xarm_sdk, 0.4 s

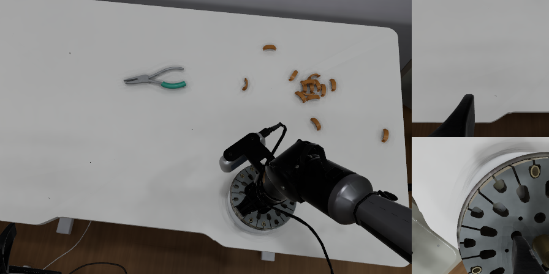R 223 -101 119, 4 4 -100, 68 -73 0, 31. L 90 322 279, 74 6 -68, 3 -100 -5, 100. Camera 84 -7 787, 33 4 -94, 12 -99 0
right.set_servo_cartesian([223.5, -100.9, 119.1, -179.9, -3.4, 42.8])
right.set_gripper_position(265)
left.set_servo_cartesian([89.8, 321.6, 278.9, -176.0, -47.4, -1.0])
left.set_gripper_position(850)

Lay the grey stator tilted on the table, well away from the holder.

right.set_servo_cartesian([222.9, -101.4, 116.9, -179.9, -3.0, 42.8])
right.set_gripper_position(239)
left.set_servo_cartesian([89.8, 321.5, 278.9, -176.0, -47.4, -1.0])
